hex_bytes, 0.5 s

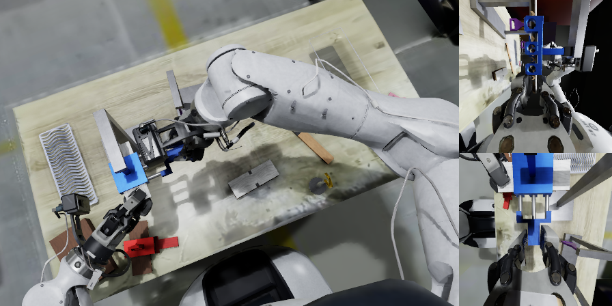R -112 687 190, -52 82 -24, -41 1 91, 25. L -181 693 100, 59 -1 81, -1 -100 0, 7. Camera 908, 0 96 26, 100 0 0

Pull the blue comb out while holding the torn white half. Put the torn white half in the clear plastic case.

6C9802729800800800FFF800800800800800800FFF
